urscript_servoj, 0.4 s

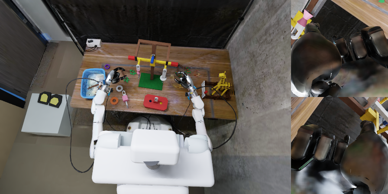R joints -60 -25 -2 -79 22 37 20, 547 -179 206, 22 97 10, -97 22 1, 41, tips -30 -135 240, -28 -186 242, -7 -144 142, 13 -145 137, 32 -150 128. L joints 74 20 -16 -117 2 0 -25, 531 226 247, 34 -90 -26, 93 37 -7, 43, tips -36 143 233, -36 195 234, -12 152 144, 5 158 133, 24 163 123. Camera -47 28 1254, 36 2 -93, 6 -100 0
servoj([-1.0511, -0.4382, -0.0392, -1.3806, 0.3808, 0.6388, 0.3419]) # right
rq_move(144) # right
set_thumb([-0.030, -0.135, 0.240]) # right
set_index([-0.028, -0.186, 0.242]) # right
set_middle([-0.007, -0.144, 0.142]) # right
set_ring([0.013, -0.145, 0.137]) # right
set_little([0.032, -0.150, 0.128]) # right
servoj([1.2829, 0.3507, -0.2729, -2.0418, 0.0276, 0.0064, -0.4396]) # left
rq_move(140) # left
set_thumb([-0.036, 0.143, 0.233]) # left
set_index([-0.036, 0.195, 0.234]) # left
set_middle([-0.012, 0.152, 0.144]) # left
set_ring([0.005, 0.158, 0.133]) # left
set_little([0.024, 0.163, 0.123]) # left

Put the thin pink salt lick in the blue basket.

rq_move(136) # right
set_index([-0.028, -0.186, 0.241]) # right
servoj([1.2858, 0.2501, -0.1955, -2.0152, 0.0364, -0.0958, -0.3518]) # left
rq_move(133) # left
